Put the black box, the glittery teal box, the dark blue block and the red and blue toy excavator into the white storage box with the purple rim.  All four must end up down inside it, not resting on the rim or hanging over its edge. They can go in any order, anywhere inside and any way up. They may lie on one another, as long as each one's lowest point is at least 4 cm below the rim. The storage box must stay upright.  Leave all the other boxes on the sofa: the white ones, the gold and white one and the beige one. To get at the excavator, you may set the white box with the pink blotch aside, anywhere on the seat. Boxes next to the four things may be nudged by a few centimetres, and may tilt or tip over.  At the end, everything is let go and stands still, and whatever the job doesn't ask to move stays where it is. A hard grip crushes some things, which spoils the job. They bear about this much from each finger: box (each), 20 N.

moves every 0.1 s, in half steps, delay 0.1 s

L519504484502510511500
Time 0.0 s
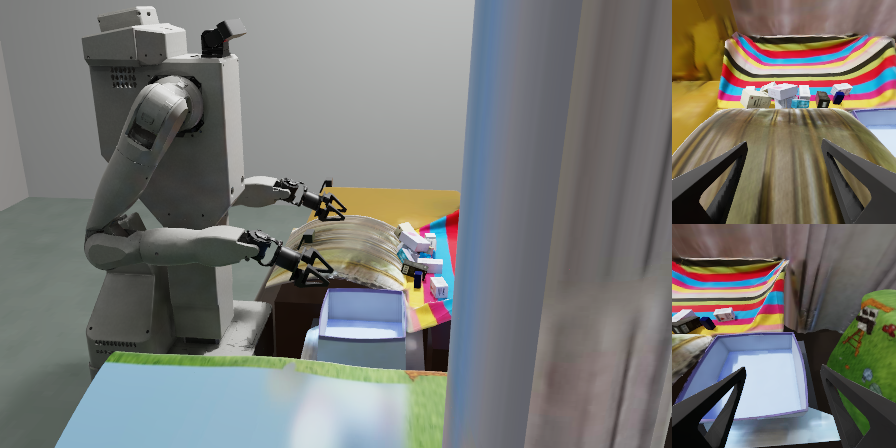C520 R495674624591539489488500401089e338660649 L508672751592538491490501401089e351660762

L537508471504518523500
L559502458507528528492
L571496458510532529492
L570500457512534532491
L565516464518534538495e713448762
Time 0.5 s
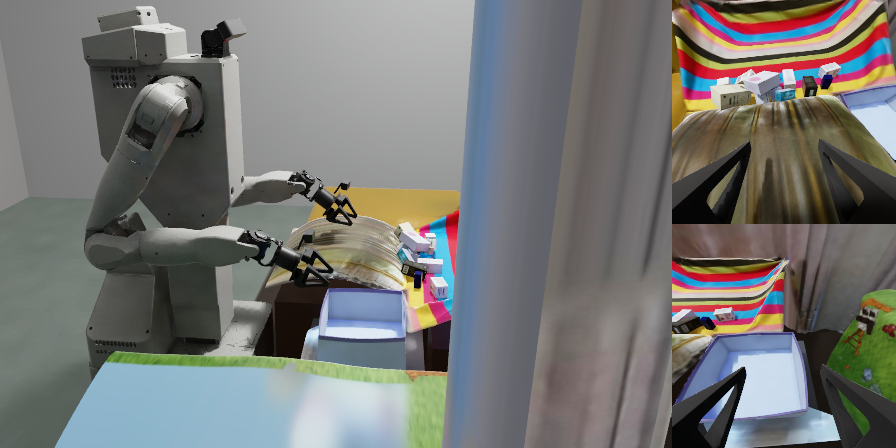C520 R495674624591539489488500401089e338660649 L516675743578558478472502404080e368665771

L551502472511524523500e674436743
L558512468518530534495e732388786
L570524461525536546495e800338799
L588532457532536553492e849306777
L607534460537534559495e888276747
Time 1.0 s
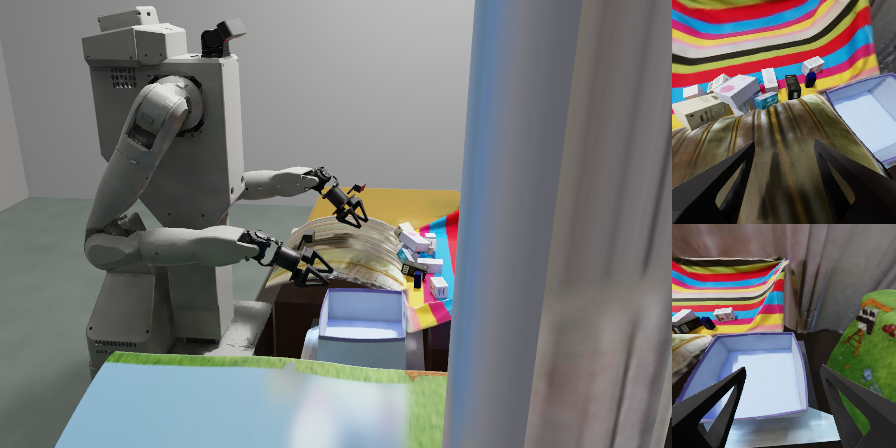C520 R495674624591539489488500401089e338660649 L524674732569565468459498409070e389663791

L617544470542524563493e896266703
L630556481547516568500e899258661
L642566488548502569500e897258621
L656572494549490571500e885272577
L674578500550476568500e870290537
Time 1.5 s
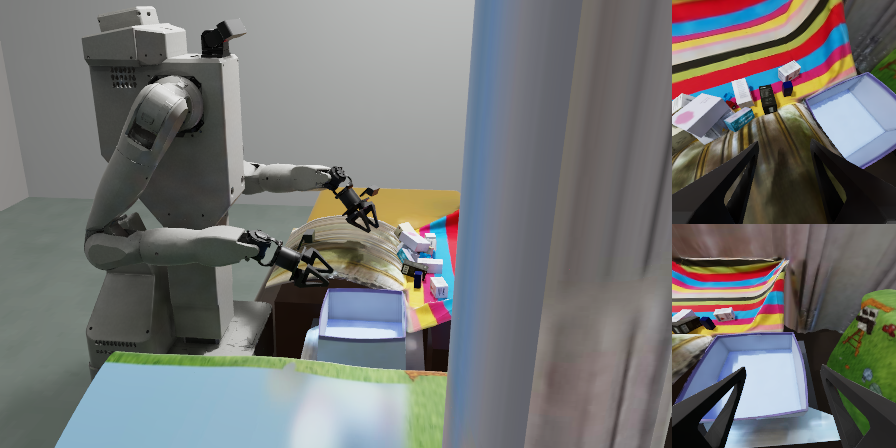C520 R495674624591539489488500401089e338660649 L531673715559569459448494415062e414656801

L689582502549464567500e855304499
L698586504548454562500e838316470
L706586504546446559500e821326443
L700584512545446552500e797330441
L691580520544446546500e775336438
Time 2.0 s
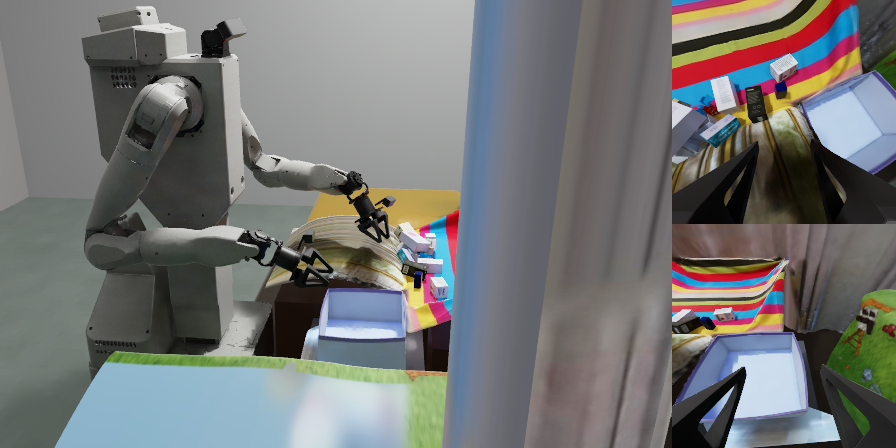C520 R495674624591539489488500401089e338660649 L540680706550578462450490414062e435649801

L673566530542450540500e742348446
L655554539539454535500e711360452
L639540546535458528500e680374459
L621526547532462523500e651390464
L601514545526468517500e622408470
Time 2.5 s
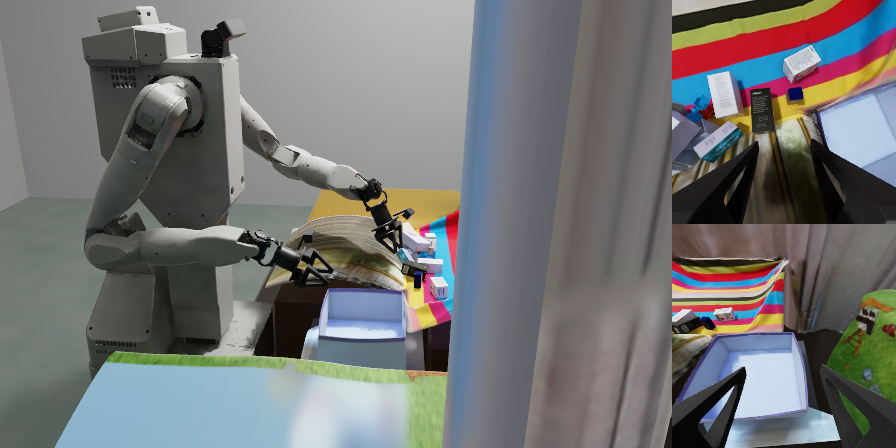C520 R495674624591539489488500401089e338660649 L551688705543587475460493409062e453640798

L583504542522474513500e593426477
L563496532516482507500e565446485
L543490521508488502500e539466491
L521486504
hold
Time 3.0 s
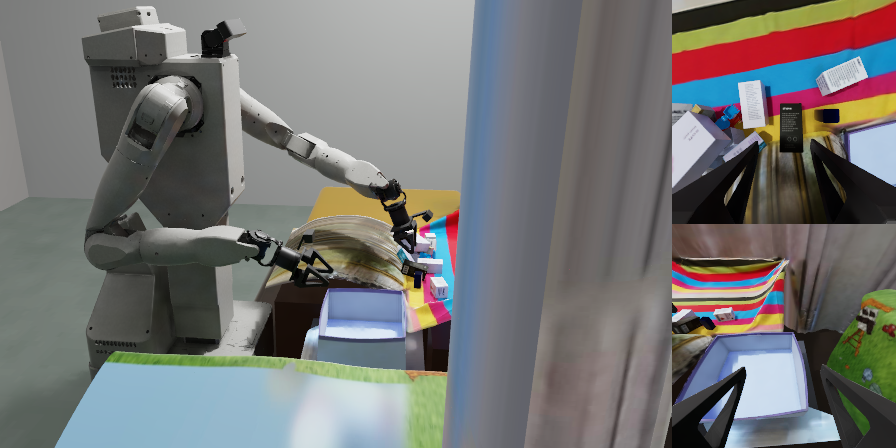C520 R495674624591539489488500401089e338660649 L564689712540591490472501404062e467629795

L494508497
L492508498
L494508497
L495506499
L497504499
hold
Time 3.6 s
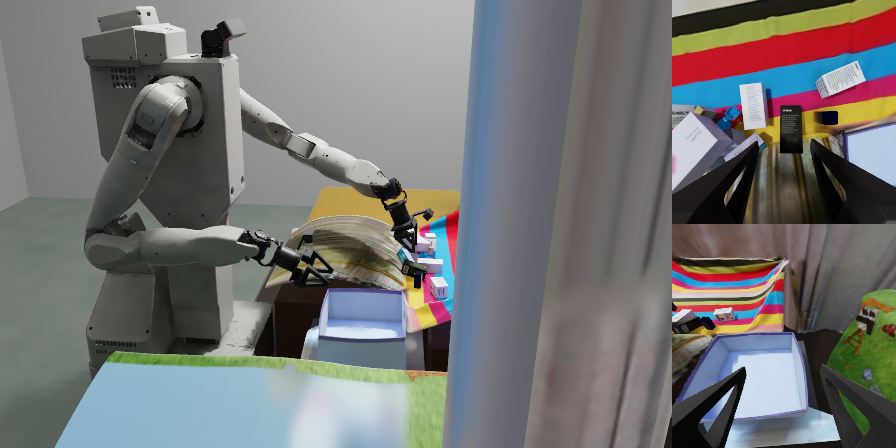C520 R495674624591539489488500401089e338660649 L564688711540591490473501404062e467629795

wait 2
L501506497
L501512495
L502518492e519478500
L504522491e524472502
L512514497
L527498498
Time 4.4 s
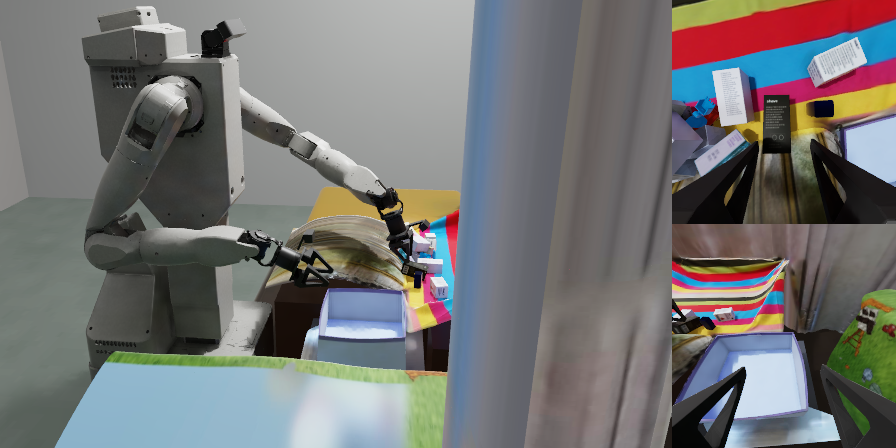C520 R495674624591539489488500401089e338660649 L560696707537592488471499404062e469627794

L525522495
L517550490e516494479
L510552489e517490481
L511536496
L521512499497500499495
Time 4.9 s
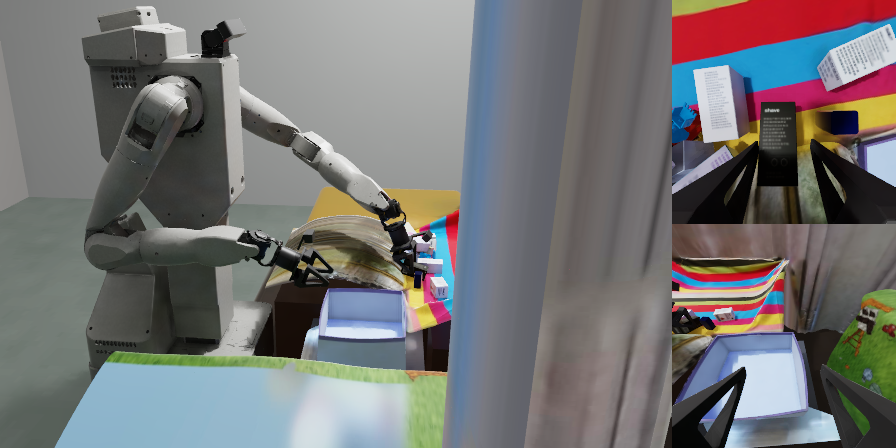C520 R495674624591539489488500401089e338660649 L563706707538592489471501404062e472627790

L521506499498498497495
L512502500501500497494
L506498499500500500494
L504494500500500500494
L505496501500500500494
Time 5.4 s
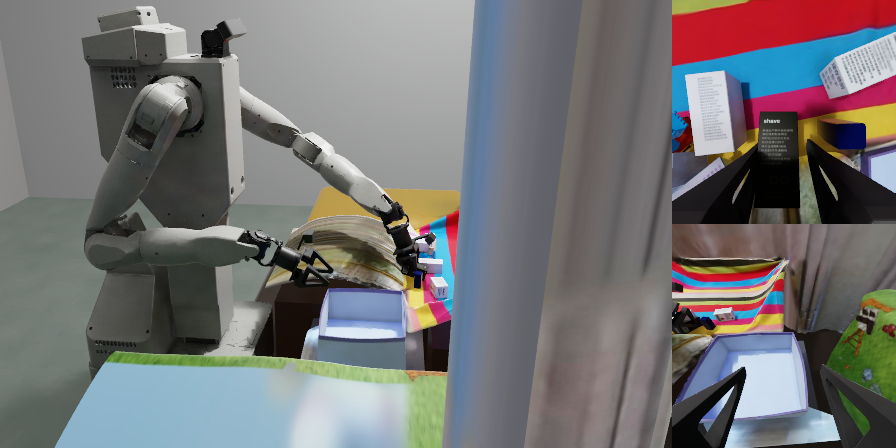C520 R495674624591539489488500401089e338660649 L565708706539591488473499404051e472627788

L505496501499500498494
L504496502499500498494
L503496501500500500494
L502498503502500499494
L503498501500500500494
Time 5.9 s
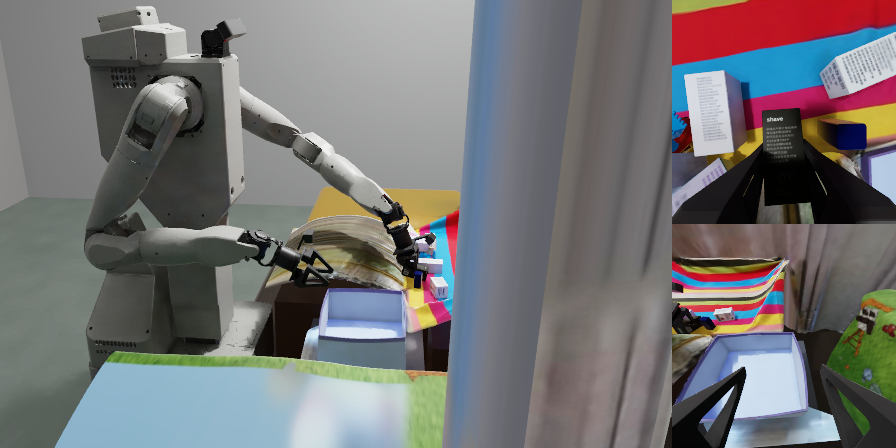C520 R495674624591539489488500401089e338660649 L565708707539591488472499404041e472627788

L504498502500500500494
L503498501500500500495
L500498500500500500495
L503492501500500500507
L507486500
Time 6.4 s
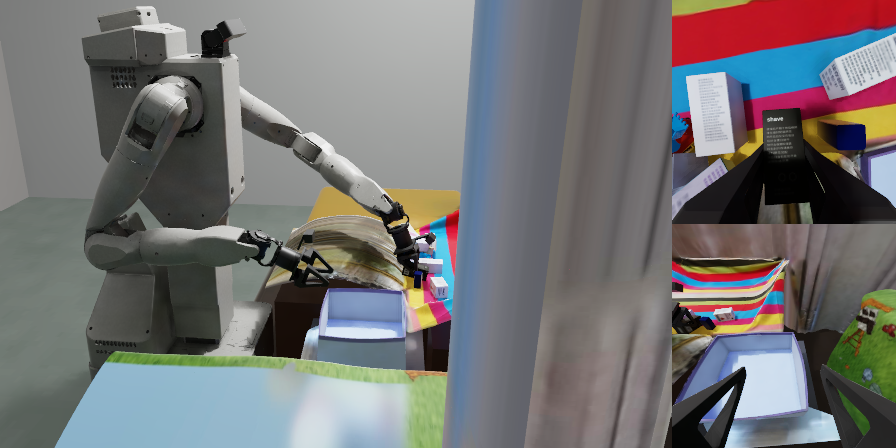C520 R495674624591539489488500401089e338660649 L566707707539591488472499404039e473626788

L507466500e513476511
L507446500e516468519
L510428497
L509428504
L504458507
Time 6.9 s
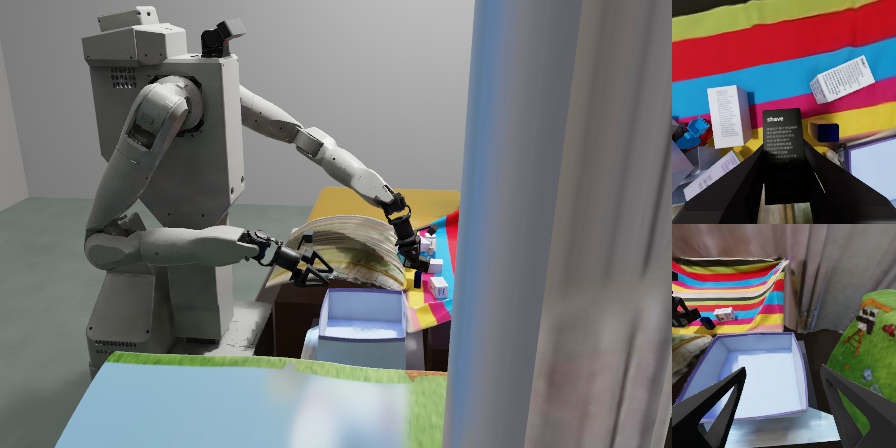C520 R495674624591539489488500401089e338660649 L567697705539591488472499404039e475622790

L500488504
L497502502
L497504502
L497504502
L498504504
L499504503
L498504501
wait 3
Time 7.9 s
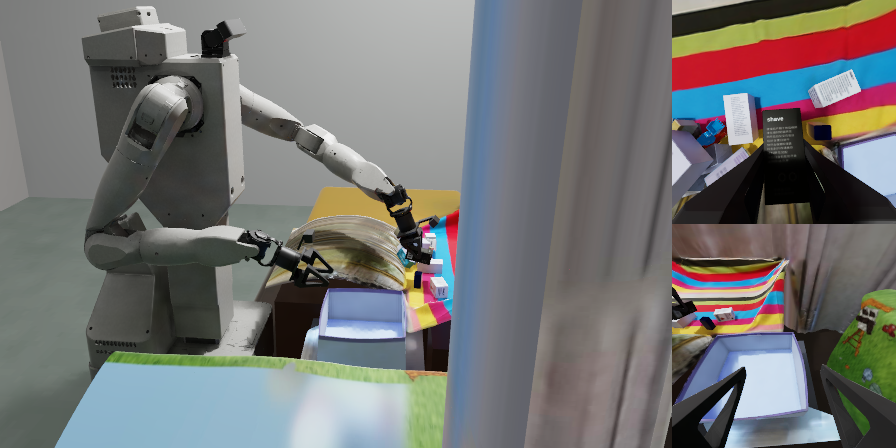C520 R495674624591539489488500401089e338660649 L568693706540591488472499404039e476620792

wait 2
L488478479499510498500
L477458458498520497500
L458464420493538492500
L452476396491548489500e521474492
L446494393492550491500e525474483
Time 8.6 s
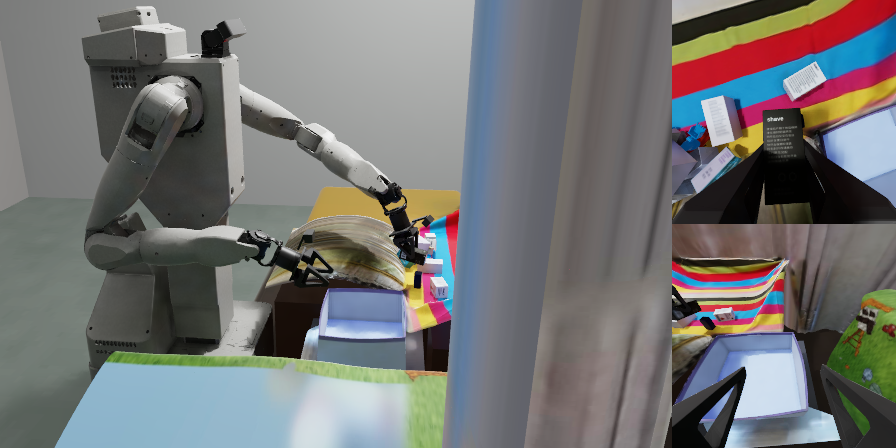C520 R495674624591539489488500401089e338660649 L561689695538590478455497411039e476619792

L453500400494550490500
L459502399491550489500
L459504399491550489500
L459508399491550489500
L455516401491550489500
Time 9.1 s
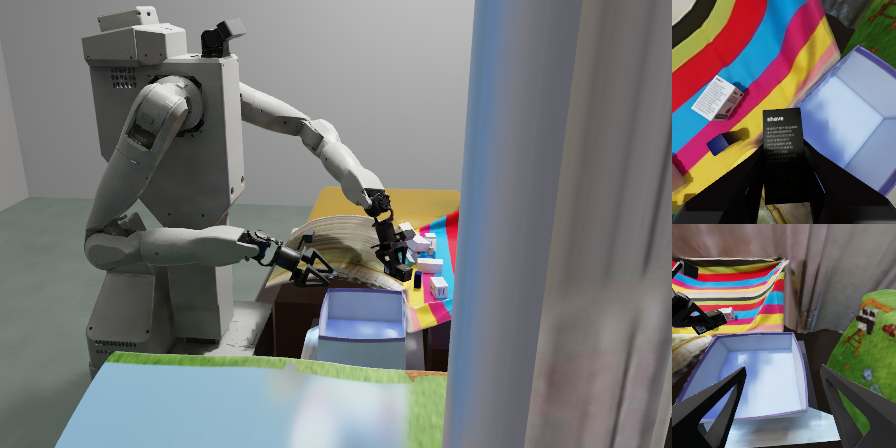C520 R495674624591539489488500401089e338660649 L546693672528585456420496441039e481615786

L454526395491548489500e508520435
L450532388492548491500e499538424
L444554385492536495500
L434576388495528496500
L446602416497516499500e460576412
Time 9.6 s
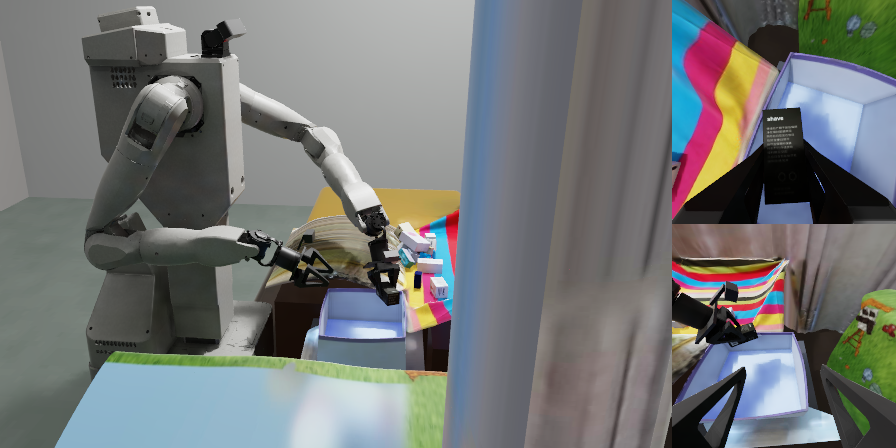C520 R495674624591539489488500401089e338660649 L536703648515580443403501475039e482620771

L464616442498506501500e443590420
L477616469e440582433
L484614493e450562446
L484584500
L491550493
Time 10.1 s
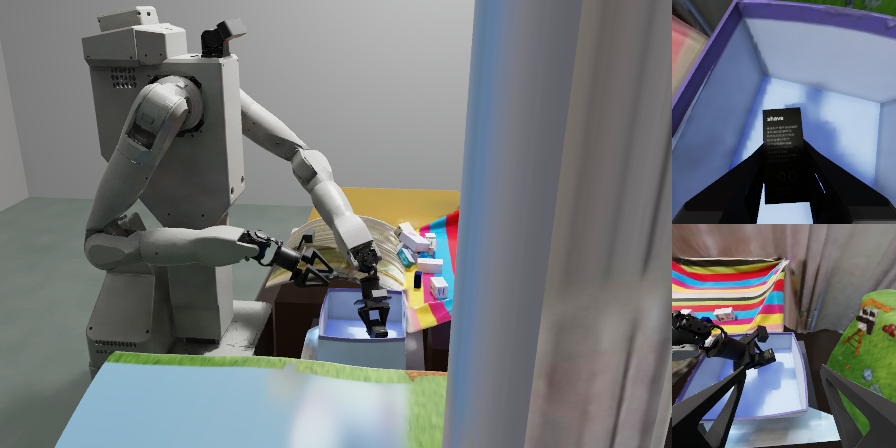C520 R495674624591539489488500401089e338660649 L528728639512580442402500480039e473635754

L508524493
L505510485
L496504486499502498519e483516487
L497498490499502498519e485514495
L491502493498500501512
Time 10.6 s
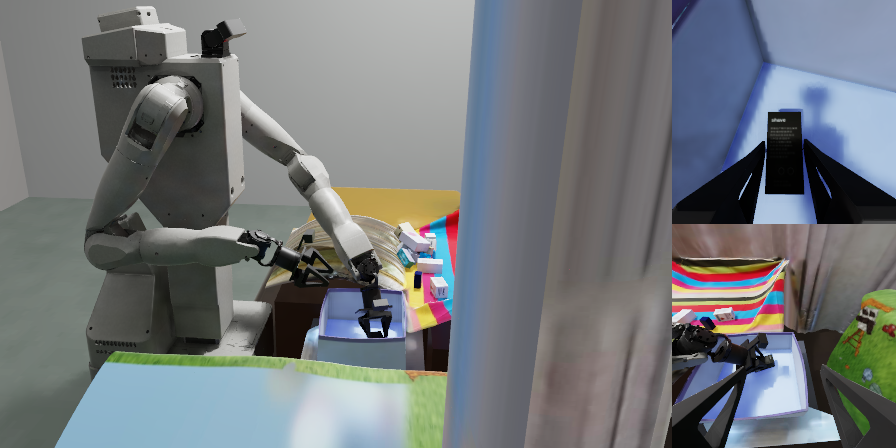C520 R495674624591539489488500401089e338660649 L531733639514580441402502479051e470638750

L492504498
L495502499
hold
hold
L503478498
L509458499
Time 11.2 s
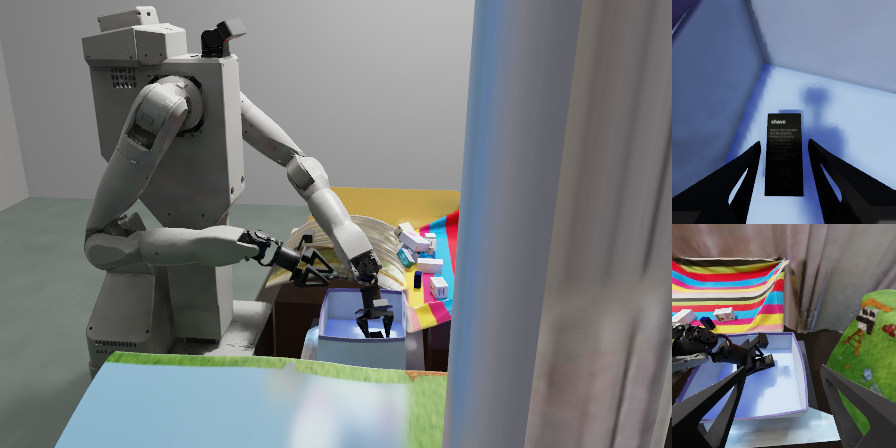C520 R495674624591539489488500401089e338660649 L530734639513580442402501479057e470638751

L511422498504504500500
L516396504508508498500
L535376524513516495496
L543370537518522494500e558428543
L564386565522524494494e558420543
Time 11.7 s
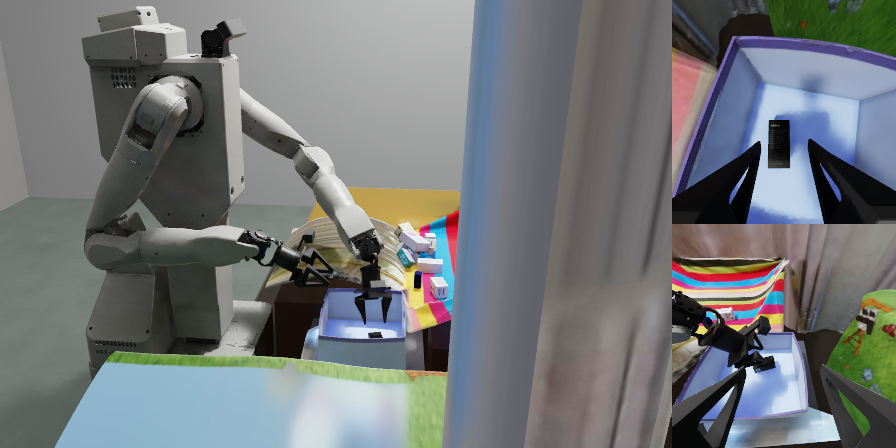C520 R495674624591539489488500401089e338660649 L528714638505584447401500489055e477630757

L576410585522524494500
L586432602524524493494
L594440612524524493500
L597444613522520494500e527440530
L596448608519520493500e517458525
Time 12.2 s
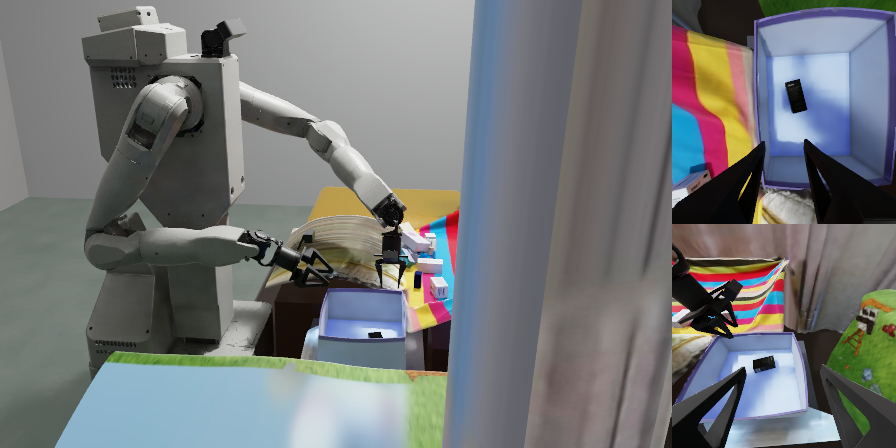C520 R495674624591539489488500401089e338660649 L542696660495594465401500514046e489611765

L587462604516516495500
L577478610517514497500
L575480595511510496500e501490521
L566482580507506496500e494506517
L543498549
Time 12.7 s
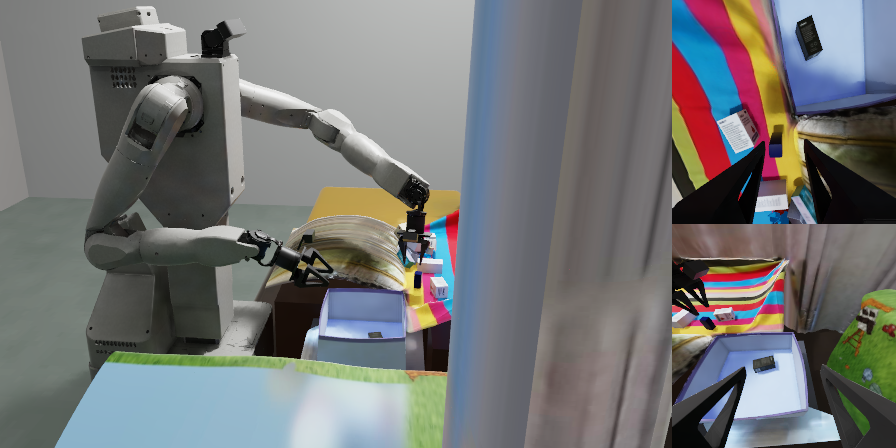C520 R495674624591539489488500401089e338660649 L561688684495597478404501528046e491603770

L514522536
L502518515
L500508504
hold
L503498501
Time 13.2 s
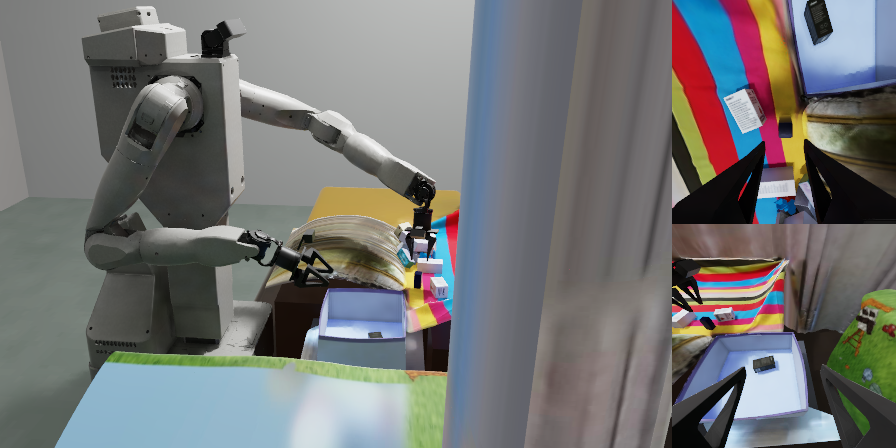C520 R495674624591539489488500401089e338660649 L565690691494598479404500527046e491605771

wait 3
L501522502
L500546504503500498500
L497562502
L490566494e482548466
L490554487e482544469
L488546488
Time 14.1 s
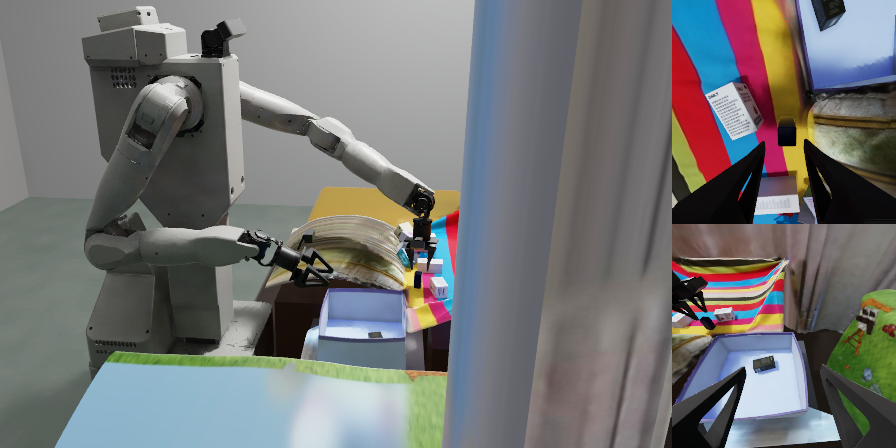C520 R495674624591539489488500401089e338660649 L566700692496598481404502527046e489610767

L490534494499500503495
L500520496500500500495
L501510497500500500490
L500502496500500500490
L500498496500500500490
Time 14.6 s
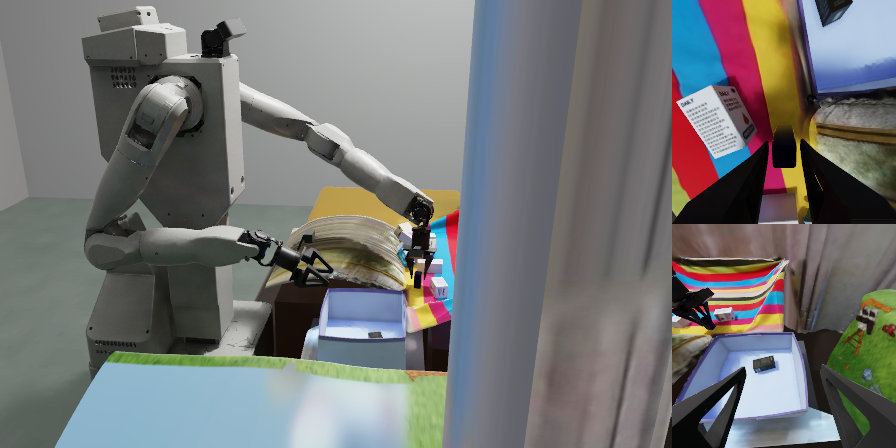C520 R495674624591539489488500401089e338660649 L565706691495598481404501527035e487614763

L501498497500500500490
L501500497500500500490
L500500496500500500490
L500500496500500500491
L501500497500500500495
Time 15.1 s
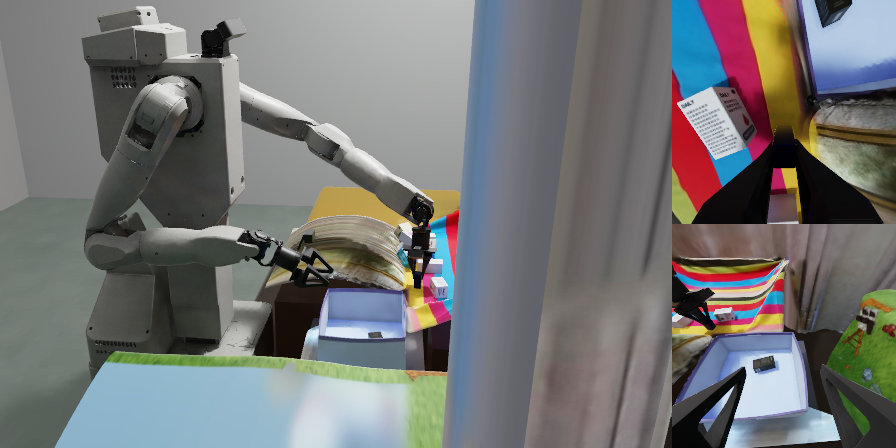C520 R495674624591539489488500401089e338660649 L565706691495598481404500527023e487614763

L501500502500500500495
L504494502500500500495
L506486503500500500505
L505464501
L507446500
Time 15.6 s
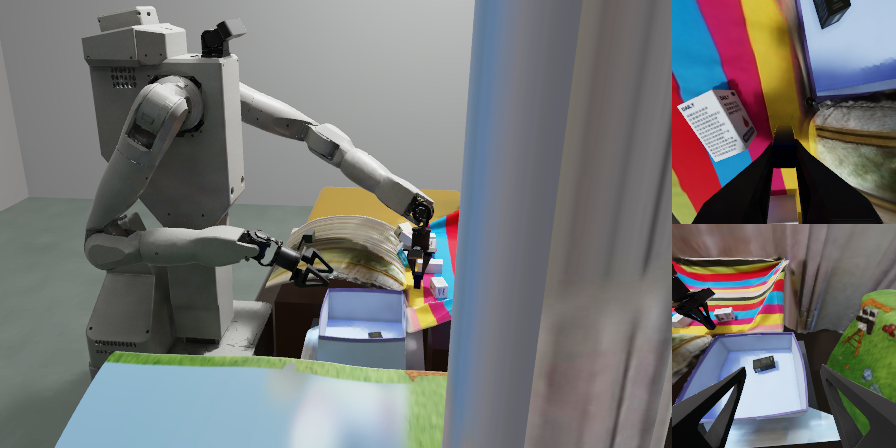C520 R495674624591539489488500401089e338660649 L565706690494598481404500528023e487614763

L508430498e507480528
L511428507e507480531
L509460511
L504488511
L501498506
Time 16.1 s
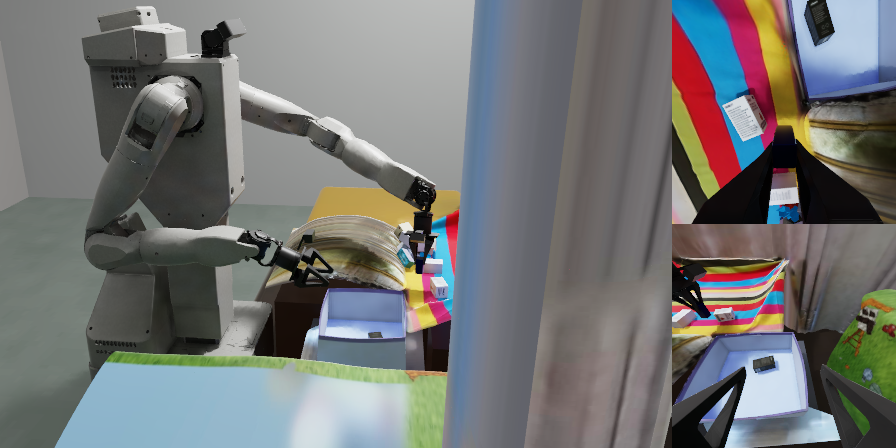C520 R495674624591539489488500401089e338660649 L566692688495598479404501528023e489610767

L499502505
L499502503
L499504503
hold
L480484486
L464466470
L433484442
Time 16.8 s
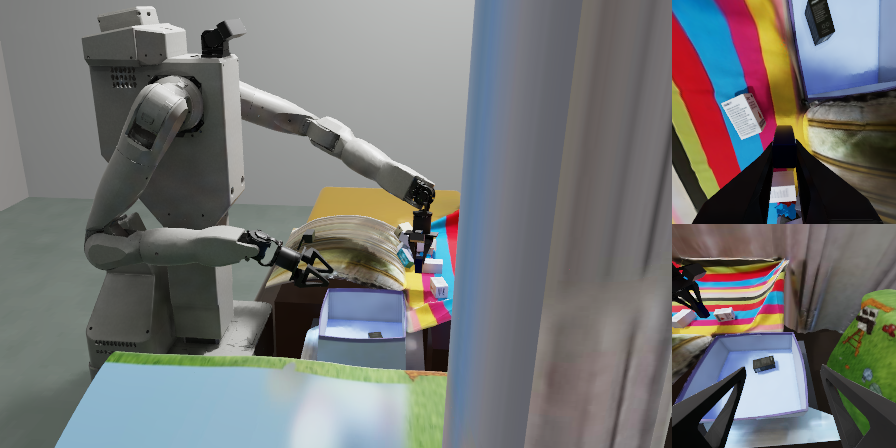C520 R495674624591539489488500401089e338660649 L564691688495598481404500527023e488610768

L413514424496498500500
L411532420483482503500
L408550431473468509500
L413558442469462511500
L424556454470458508500e417608521
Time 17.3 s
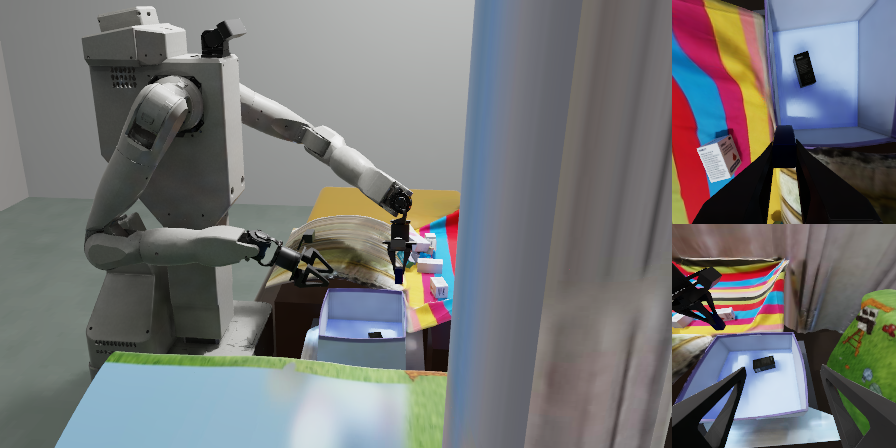C520 R495674624591539489488500401089e338660649 L545694669498595468401502514023e482620771

L431556457475450505500e404614510
L423558448477442504500e389622496
L410566437487436505500e377628468
L399574432495430508500e390610456
L393582424507426512500e465544456
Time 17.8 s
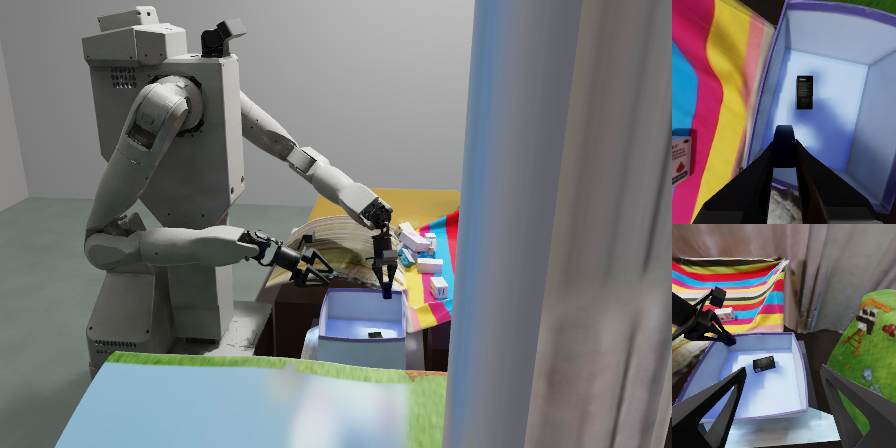C520 R495674624591539489488500401089e338660649 L537703663511589457402502479023e468637773

L384578418516430519500e501510439
L391580425529432522500e525490416
L405580433539428526500e527488389
L416586440541436527500e519492379
L415602450541444529500e506500373
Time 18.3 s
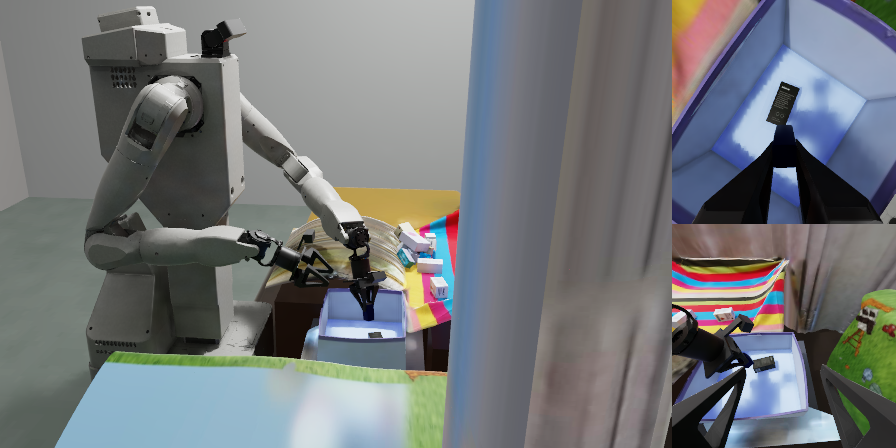C520 R495674624591539489488500401089e338660649 L523714650517591463415495448023e464643764

L423604464535460524500e507496394
L440590473525474518500e508492416
L470558481511488507500e515484447
L505522488
L526492494498498497519
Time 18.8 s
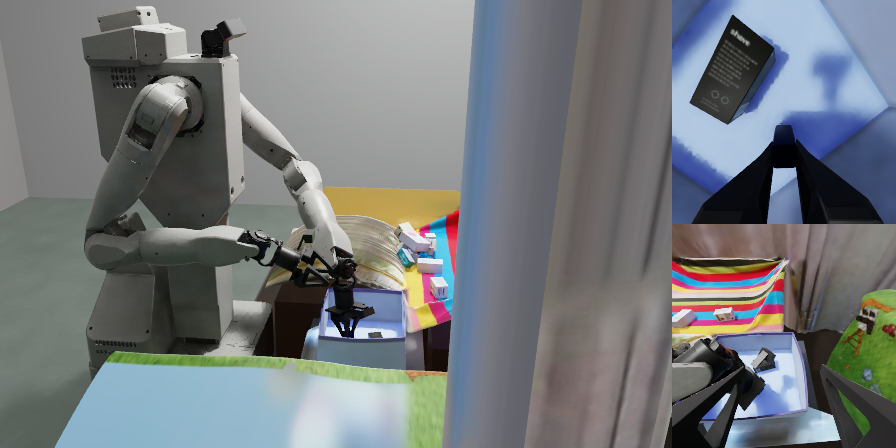C520 R495674624591539489488500401089e338660649 L508733644509598482427494432023e466642748

L522494506502498496519
L510496501501498497512e521482499
L506496499e519482500
L513490499
L515488498
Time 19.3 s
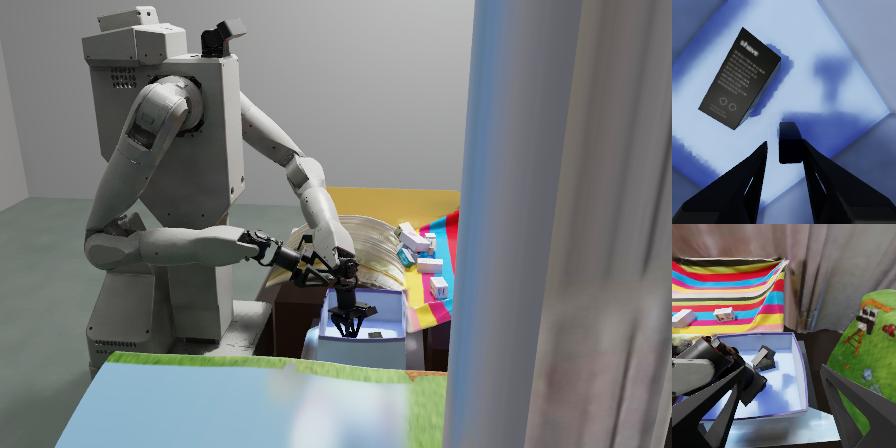C520 R495674624591539489488500401089e338660649 L511733644511598482428496431041e469639748

hold
L498504501
hold
hold
hold
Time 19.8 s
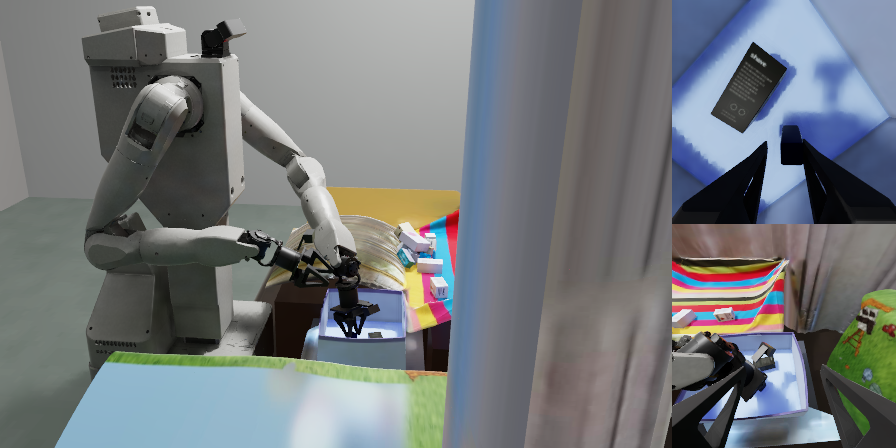C520 R495674624591539489488500401089e338660649 L512732644512598482428496431041e469639748

hold
hold
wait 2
L503476501
L509452499
L518424519498502501500
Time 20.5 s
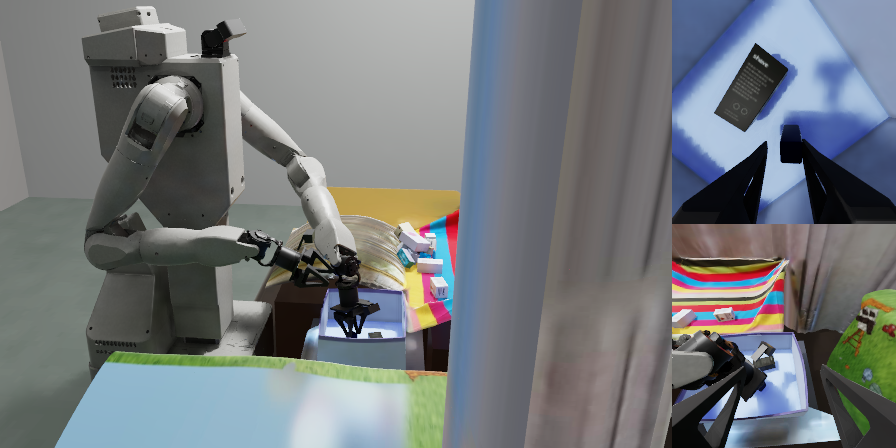C520 R495674624591539489488500401089e338660649 L512730644512598483428497431041e470637749

L532404539496500500500e545450569
L552408581495500499513e553434601
L573414608494500494513
L578428628494500494516
L572436634494500497510e525428625
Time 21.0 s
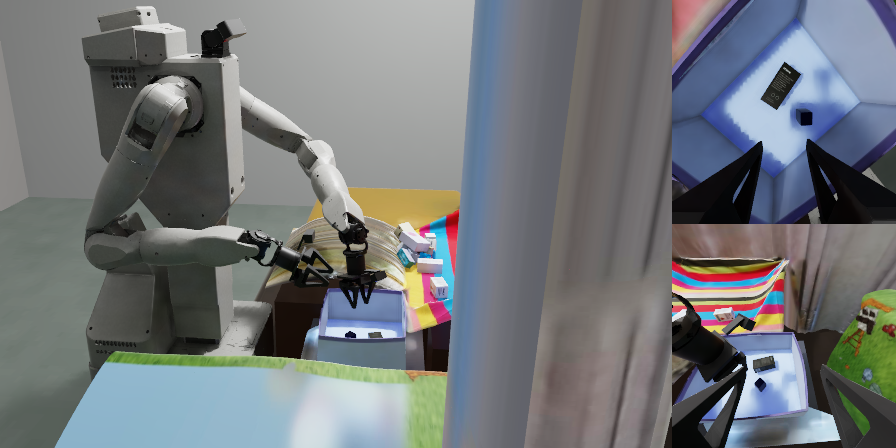C520 R495674624591539489488500401089e338660649 L519709655511597477427492433054e478627766

L570440635495500499514e518422622
L575434635494500497510e511422617
L581434633491498496514
L579440634492498495510
L573448636494500497514
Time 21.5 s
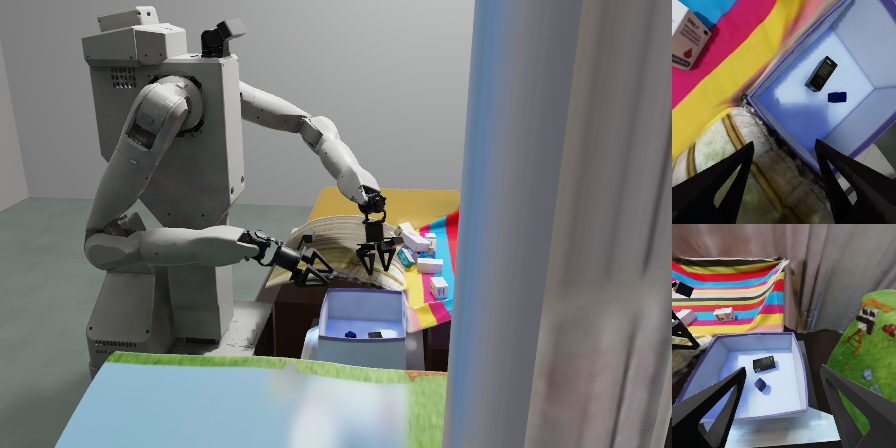C520 R495674624591539489488500401089e338660649 L534695685510595469426487434075e481611793

L568454632495500499510
L569456629495498499507
L571454628494498497500
L572458629495498496500
L572462634498498497500
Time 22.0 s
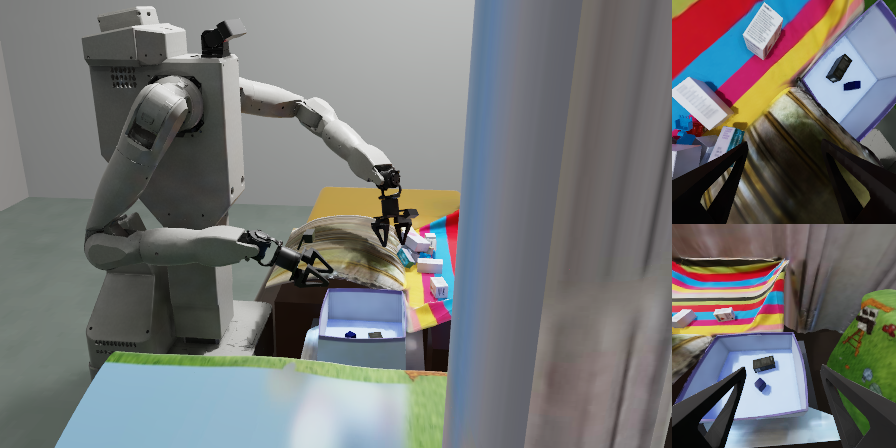C520 R495674624591539489488500401089e338660649 L548685714509592462424482437088e477598811

L573466631498498497500e476480542
L574468628498498497500e477490532
L562486612
L547508603501498502500
L530518563
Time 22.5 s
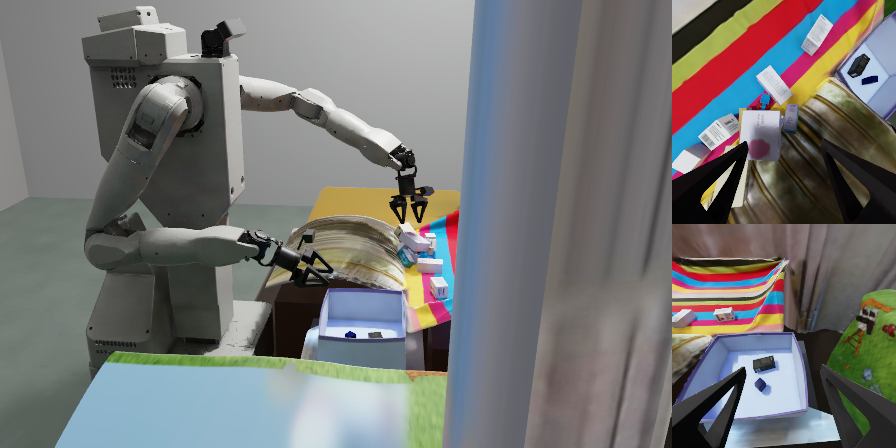C520 R495674624591539489488500401089e338660649 L565677744511591460425481437088e472592820

L521522532e496524493
L511512507e495524496
L497510490
L487516494
L492512498
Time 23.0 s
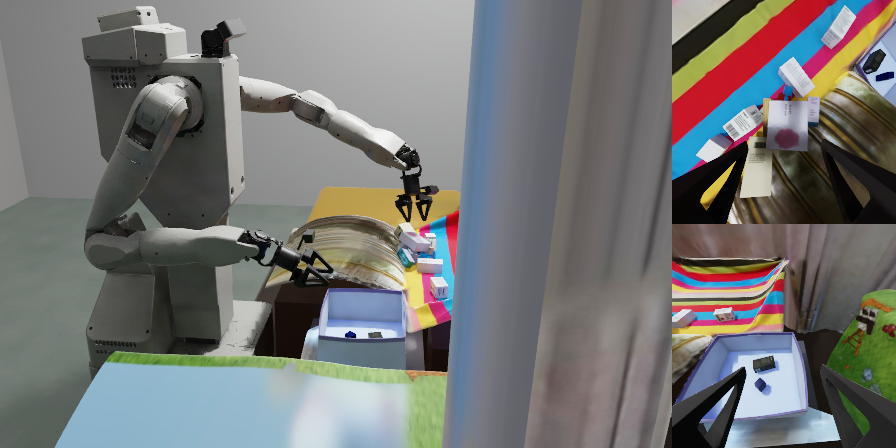C520 R495674624591539489488500401089e338660649 L570679752513591461425483436088e472594820

L496504498
L496502498
L498502497
hold
hold
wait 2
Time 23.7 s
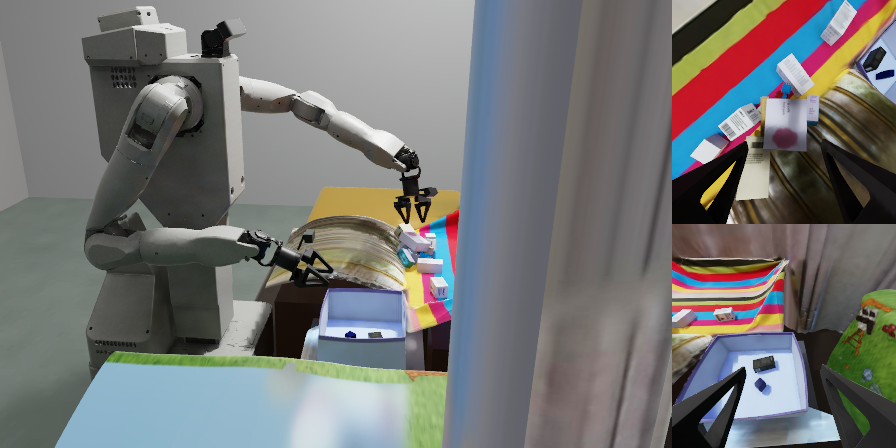C520 R495674624591539489488500401089e338660649 L569681752512591461425482436088e472595819

hold
L499522491
L500544484
L496558477
L493560481
L496550489499500503495
L499538494500500500495e499532482
